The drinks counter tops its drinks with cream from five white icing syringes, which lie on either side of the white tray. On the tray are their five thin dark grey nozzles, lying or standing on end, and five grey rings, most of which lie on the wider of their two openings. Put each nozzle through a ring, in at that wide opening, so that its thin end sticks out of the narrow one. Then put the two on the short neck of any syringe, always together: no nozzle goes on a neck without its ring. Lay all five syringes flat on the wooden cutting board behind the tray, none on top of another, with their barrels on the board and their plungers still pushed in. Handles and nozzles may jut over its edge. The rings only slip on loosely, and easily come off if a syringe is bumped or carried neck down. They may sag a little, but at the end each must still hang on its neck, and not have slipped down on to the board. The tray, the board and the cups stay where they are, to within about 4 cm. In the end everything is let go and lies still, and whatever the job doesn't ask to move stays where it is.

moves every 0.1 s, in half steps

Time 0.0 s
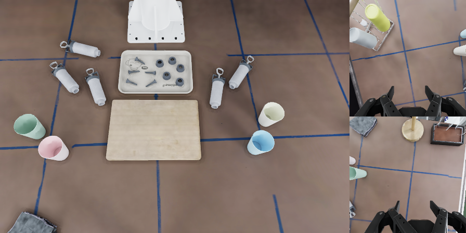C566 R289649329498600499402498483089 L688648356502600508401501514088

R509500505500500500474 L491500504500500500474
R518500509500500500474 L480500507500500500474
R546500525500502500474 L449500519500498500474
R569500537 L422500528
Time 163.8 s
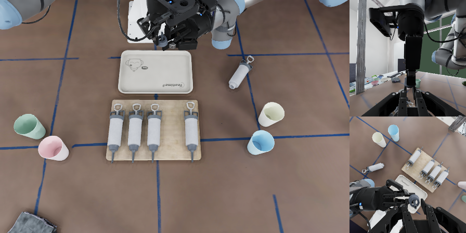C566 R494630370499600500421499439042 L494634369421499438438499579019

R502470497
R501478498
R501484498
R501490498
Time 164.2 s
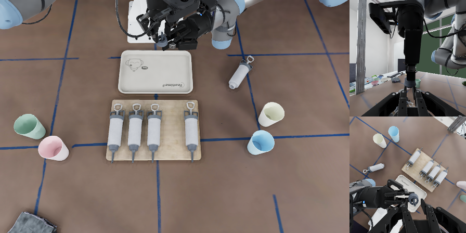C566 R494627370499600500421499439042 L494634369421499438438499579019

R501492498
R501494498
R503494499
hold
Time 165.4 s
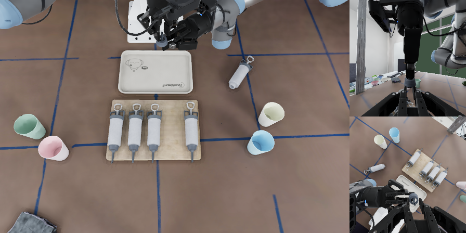C566 R494626370499600500421499439025 L493634369421499438438499579019

R500502500500500500468
R500502500500500500484
R498502499500500500495
R498502499500500500495
R498500499500500500495
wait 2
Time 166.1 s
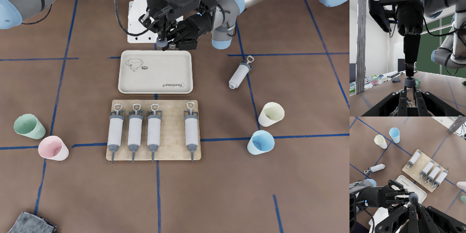C566 R494626370500600500421500438006 L493634369421500438438499579019

L502500501500500500514
L502500501500500500506
L502500501500500500506
L502500501500500500506
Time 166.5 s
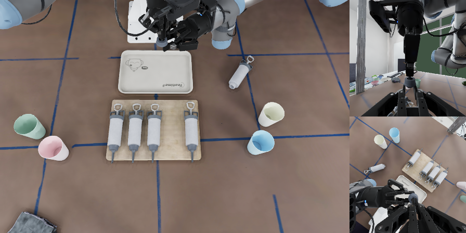C566 R494626370500600500421500438006 L494634369421499438438499579026

R500490500
R500478500
R502456501
R503434502
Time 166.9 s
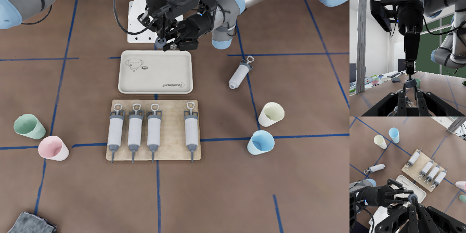C566 R494624370499600500421499439006 L494634369421499438438499579025

R503418502 L500498500
R503408502
R501402505 L507504504
R498398508 L514510511
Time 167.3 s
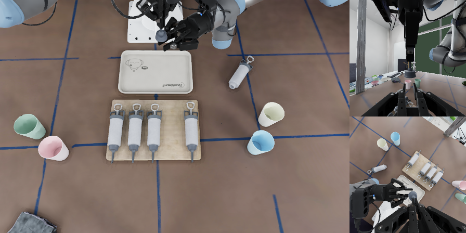C566 R494614370499600500421499439006 L494634370421500438438499579025

R495414513 L537524524502500497500
R491430518 L556536538505500496500
R492454516 L587552541519500484500
R495470513 L611562541534498471500
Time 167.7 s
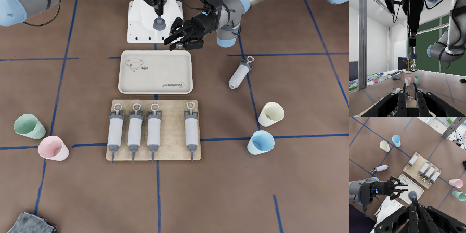C566 R493606372499600500421499439006 L500638373421504438438499579025

R498482508 L640576535554496453500
R501490505 L662584529572494438500
R502494504 L681592525584492427500
R503494502 L698596523592488417500
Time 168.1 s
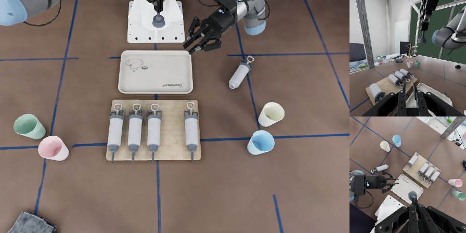C566 R492605372499600500421499439006 L517648377427538443437493577025

R503496502 L710598523595482412500
R502498501 L716600525597478409500
L720596527595474408500
L719594528593474407500
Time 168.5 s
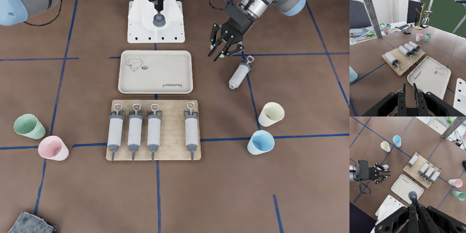C566 R493604372500600500421499439006 L542661380453580463428490569025

L705586527585474413500
L689580527577474418500
L650578522561478434500
L616580516546482446500
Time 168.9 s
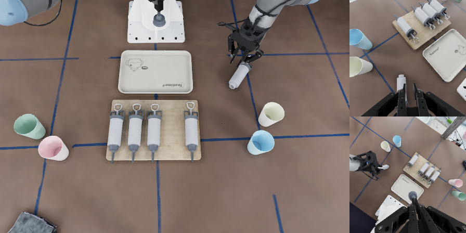C566 R493604372500600500421500438006 L564672383487599489419496559025

L578574510531488465500
L548566505518492478500
L527546502510496487500
L514528499506498494500
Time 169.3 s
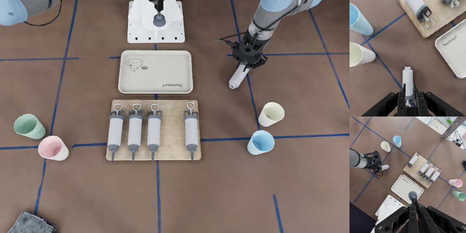C566 R493604372500600500421500438006 L572680384499600499417500556025

L507516500
L503510499
L503506499
L502504497
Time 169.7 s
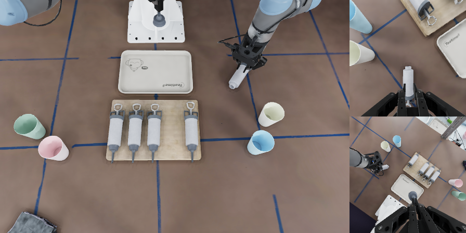C566 R493604372500600500421500438006 L572681384500600500417500556025

hold
hold
hold
hold
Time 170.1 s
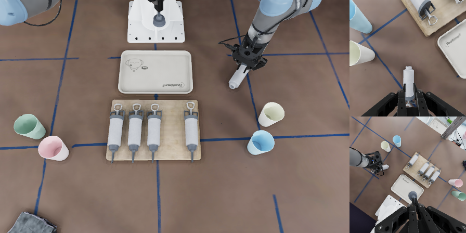C566 R493604372500600500421500438006 L572681384500600500417500555025

hold
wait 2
L499498502500500500538
L499498502500500500538
L499508502498500499538
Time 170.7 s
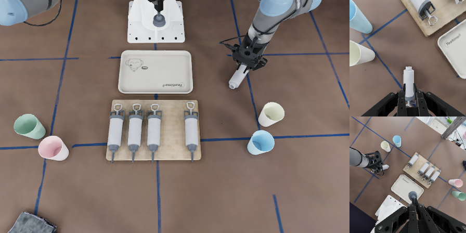C566 R493604372500600500421500438006 L572681383500600500417500555033

L500518500498500499537
L502546501498500499522
L502574501500500500507
L502594501
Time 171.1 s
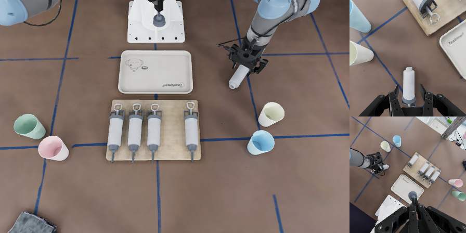C566 R493604372500600500421499438006 L573686383500600500417501555063

L500606500
L500594500
L502578501
L501552503
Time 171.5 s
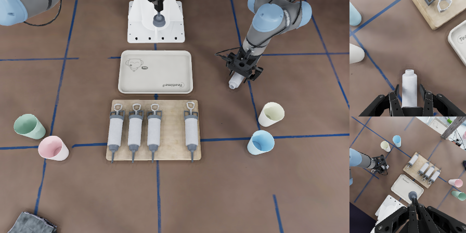C566 R493604372500600500421499439006 L573697383500600500417500555063

L501532503
L499518502
L499510502
L499506502
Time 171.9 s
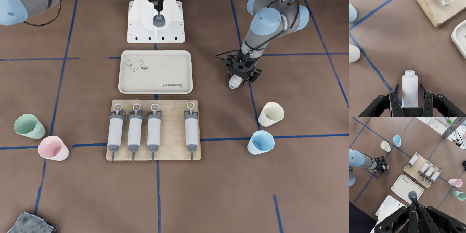C566 R493604372500600500421499439006 L573699383500600500417500555063

L500504500
hold
hold
hold
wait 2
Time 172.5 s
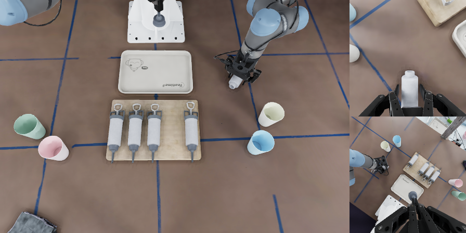C566 R493604372500600500421499439006 L573700383500600500417500555063

R502504501 L500498500500500500460
R502508501 L500498500500500500460
R502508501 L500498500500500500460
R502508501
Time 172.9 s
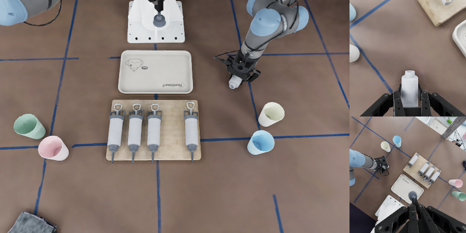C566 R493604372500600500421500438006 L573700383500600500417500555046

R499508502 L500498500500500500460
R499506502 L500498500500500500460
R499506502 L500488500500500500460
L500480500500500500460
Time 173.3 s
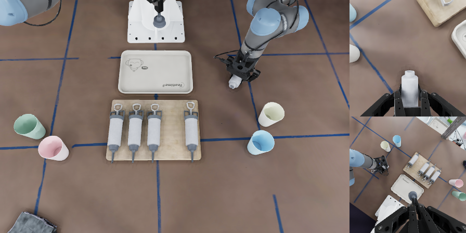C566 R493605372500600500421500438006 L572699383500600500417500556044

L502450501
L502422501
L491384499495500504490
L480354498492502509490
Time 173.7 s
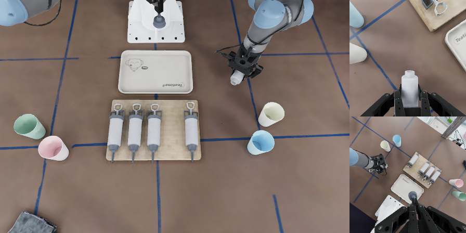C566 R493606373500600500421499438006 L572691383500600499417500556044

L448346490481506524490
L417348483471510536490
L373360475454514554490
L337372468441518567490
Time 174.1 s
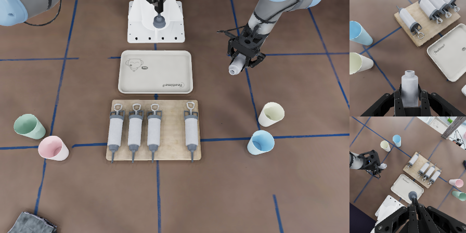C566 R493606373500600500421499438006 L563673381486598488419496559044

L311378466429520579490
L296382464422520584490
L287380463417520588490
L287382463415518587490
